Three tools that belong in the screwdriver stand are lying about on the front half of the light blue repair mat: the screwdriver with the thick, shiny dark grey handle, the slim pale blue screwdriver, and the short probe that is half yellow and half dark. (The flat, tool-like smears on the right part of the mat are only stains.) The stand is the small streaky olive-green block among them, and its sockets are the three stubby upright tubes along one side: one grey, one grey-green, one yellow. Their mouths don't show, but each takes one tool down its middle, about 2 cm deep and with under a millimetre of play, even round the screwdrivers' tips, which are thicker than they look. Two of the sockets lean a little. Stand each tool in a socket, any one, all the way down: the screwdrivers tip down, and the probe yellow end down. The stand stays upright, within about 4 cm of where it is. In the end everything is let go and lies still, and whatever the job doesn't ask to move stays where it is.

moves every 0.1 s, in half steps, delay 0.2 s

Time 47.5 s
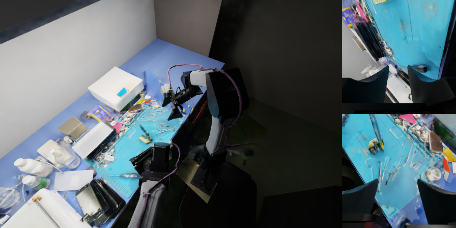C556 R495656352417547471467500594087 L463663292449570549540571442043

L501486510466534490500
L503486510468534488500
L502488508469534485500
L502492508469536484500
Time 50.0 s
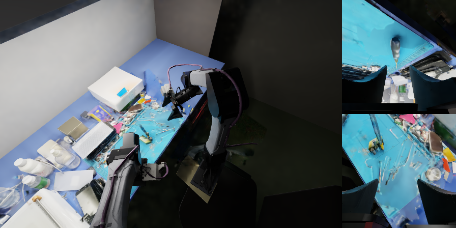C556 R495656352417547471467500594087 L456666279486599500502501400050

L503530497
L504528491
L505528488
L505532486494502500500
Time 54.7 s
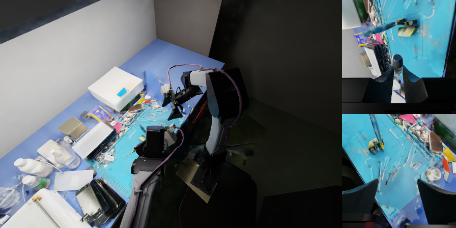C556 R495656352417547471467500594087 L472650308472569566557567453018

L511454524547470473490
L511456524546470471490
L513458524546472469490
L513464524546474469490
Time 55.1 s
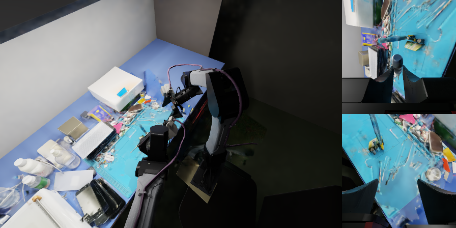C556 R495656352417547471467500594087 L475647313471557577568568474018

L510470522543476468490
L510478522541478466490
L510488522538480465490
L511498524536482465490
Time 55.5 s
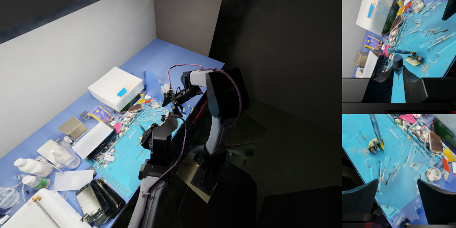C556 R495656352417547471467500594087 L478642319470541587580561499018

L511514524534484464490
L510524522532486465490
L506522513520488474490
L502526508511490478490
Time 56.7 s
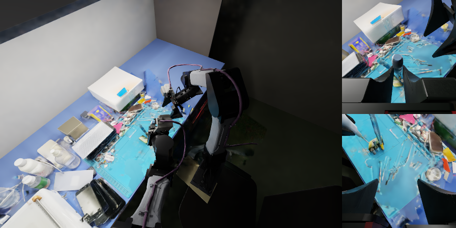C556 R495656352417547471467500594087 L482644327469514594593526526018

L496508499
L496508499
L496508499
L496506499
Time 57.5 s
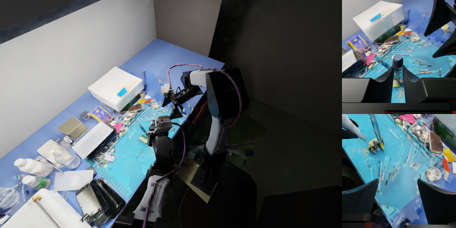C556 R495656352417547471467500594087 L482646327468514594593524528018

L500504500
L502510499501500502490
L504512499
L503518497
L502516499
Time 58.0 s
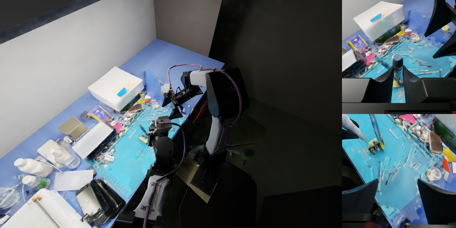C556 R495656352417547471467500594087 L482646327468513594593523529018

L502512499
L502508499
hold
hold
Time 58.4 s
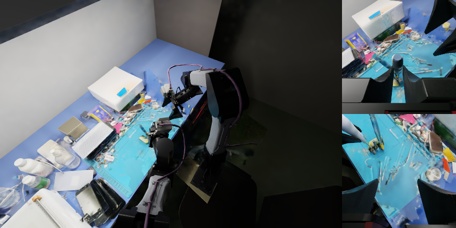C556 R495656352417547471467500594087 L482649327467514594593524529018

hold
L502502499
L503506497501502502490
L503508497
L504510499
L504508501
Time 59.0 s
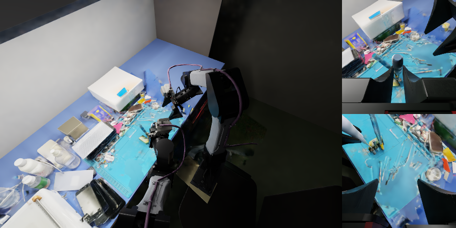C556 R495656352417547471467500594087 L482649327468513594593523529018

L504504501
L506504500
L508504500
L509504502
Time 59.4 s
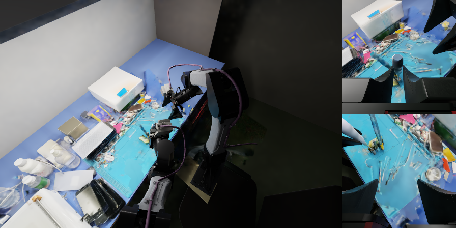C556 R495656352417547471467500594087 L482650327468513594593523529018

L511506501
L513506503
L513506503
L513506503
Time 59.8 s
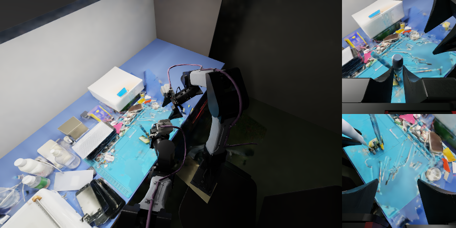C556 R495656352417547471467500594087 L483650327467512594592524530018

L511506503
L511506503
L511506503
L509506504
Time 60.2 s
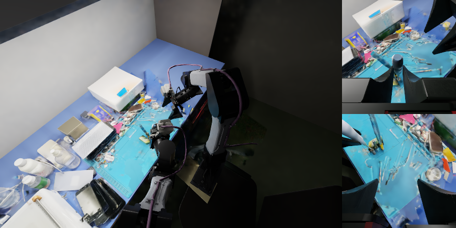C556 R495656352417547471467500594087 L483650327466512593592524530018

L507504502
L505504503
L505504503
L505504503
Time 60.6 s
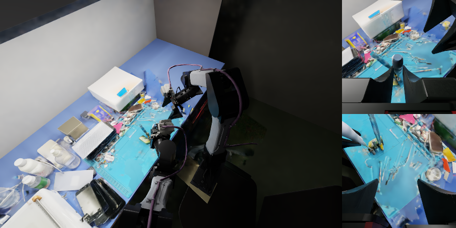C556 R495656352417547471467500594087 L483650327467512593592525530018

L502502501
hold
L501496502
L501496502
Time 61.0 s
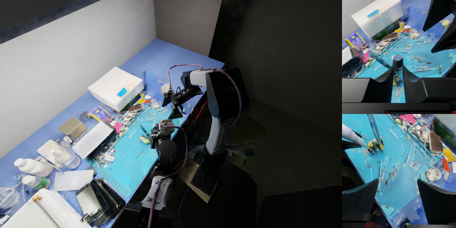C556 R495656352417547471467500594087 L484651327467513593592525529018

hold
L501496502
L501496502
hold
L501496502
L489498497500498494490
L479502491499496490490
L475502490502496485490
L476502488504498482490
L476504486504498482490
L475506484504498482490
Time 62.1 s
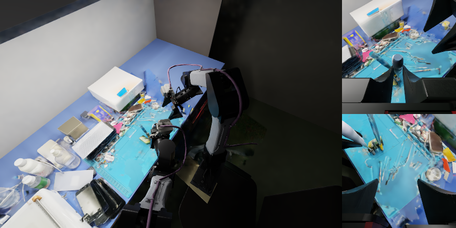C556 R495656352417547471467500594087 L483651327467514593593520530018

L474508482502498483490
L476510481502498483490
L481512482502500485490
L485512483502500485490
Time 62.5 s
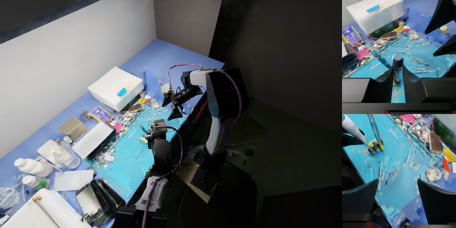C556 R495656352417547471467500594087 L481651327469514594595511530018

L490512486503500487490
L495508489504502491490
L497508488
L495508489
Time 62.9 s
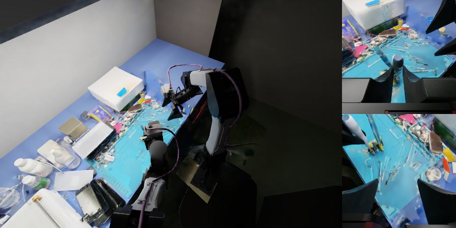C556 R495656352417547471467500594087 L480653326471516594596502529018

L492504492
L490502492
L490500492
L490500492
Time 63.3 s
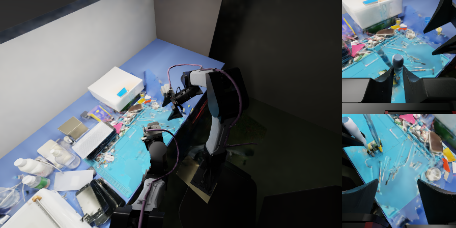C556 R495656352417547471467500594087 L481653326473516595596500528018

L488500493
L488500493
L488500493
L490502492
L488500493
L490500494
L489498497
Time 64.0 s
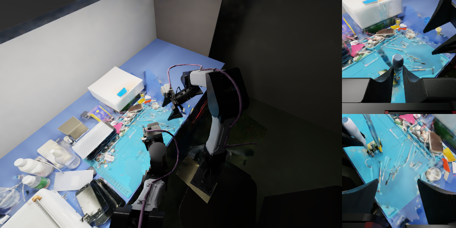C556 R495656352417547471467500594087 L481654326473515595596499527018

L489496499
L489496499
L491496498
L493496498
L493496498
L494496500
L494496500
L494496500
L494496500
L494496500
L496496499
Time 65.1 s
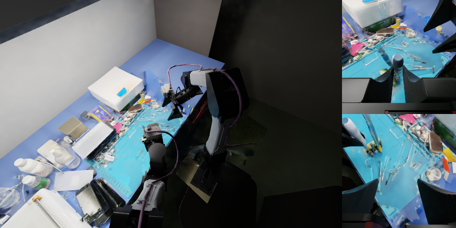C556 R495656352417547471467500594087 L481654325473516595596500527018

L498496499
L498496499
L498496499
hold
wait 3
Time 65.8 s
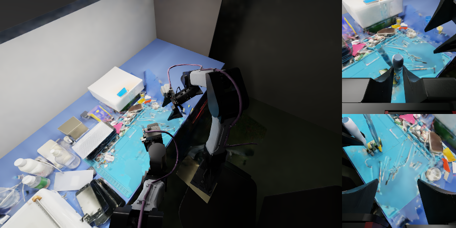C556 R495656352417547471467500594087 L480654325473515595596500528018

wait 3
L501500502
L501504502
L502506501
L502508501
L502508501502500499527
L502508501502500499527
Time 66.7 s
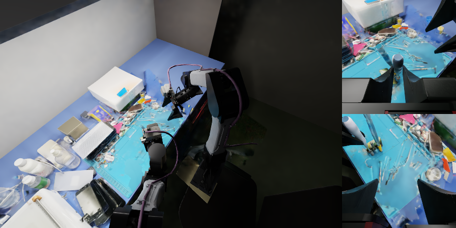C556 R495656352417547471467500594087 L480654325472515595596500528018

L503508503499500498522
L511514503
L514514505499506496500
L514514505499506496500
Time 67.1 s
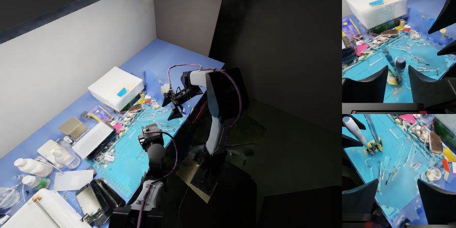C556 R495656352417547471467500594087 L478653325469514594595501531044

L514514505499506496500
L521508484497506497500
L528500464498508499500
L530478451501508498500
L535438451512506497500
L532410458517504495500
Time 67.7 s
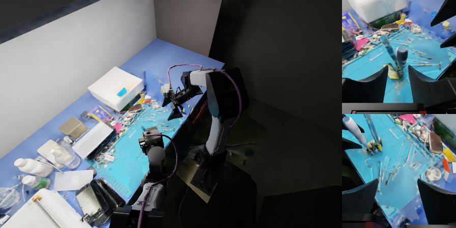C556 R495656352417547471467500594087 L479658321470518594595503530044

L528414457515502496500
L515444463509498495506
L507468471503496497506
L502486475498496499500
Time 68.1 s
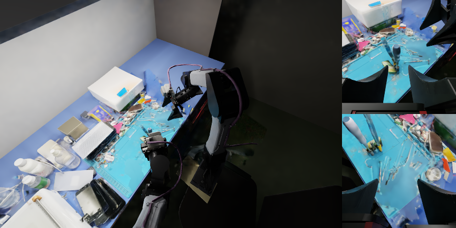C556 R495656352417547471467500594087 L484647313474512596596500526047

L502488477
L503480479499496498500
L502480485
L504480491
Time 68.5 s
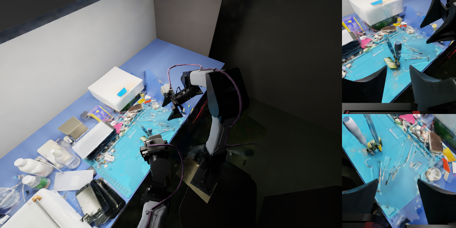C556 R495656352417547471467500594087 L484647310472516595596501528050

L502482493
L505484495
L505484495
L505484495
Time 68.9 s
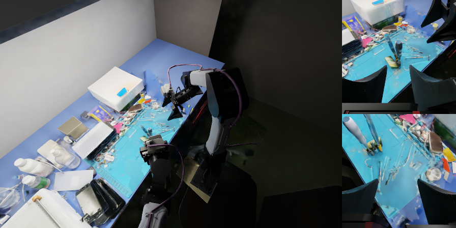C556 R495656352417547471467500594087 L484647310472516595596501528050

L503486495
L501492498
hold
hold
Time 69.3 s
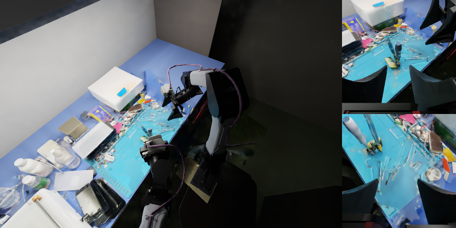C556 R495656352417547471467500594087 L484645309471515595596500529050

hold
hold
hold
hold
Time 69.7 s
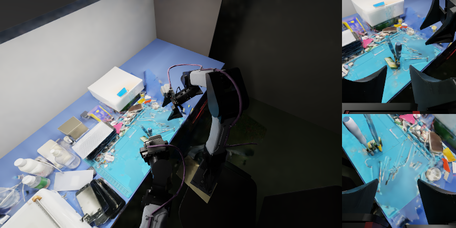C556 R495656352417547471467500594087 L484645309471515595596500529050

hold
hold
hold
hold
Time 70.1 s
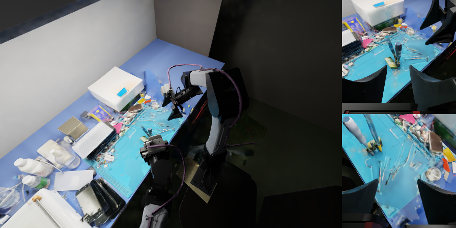C556 R495656352417547471467500594087 L484645309471515595596500529050

hold
hold
hold
hold
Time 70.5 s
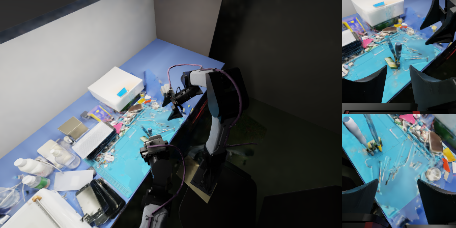C556 R495656352417547471467500594087 L484645309471515595596500529050

done
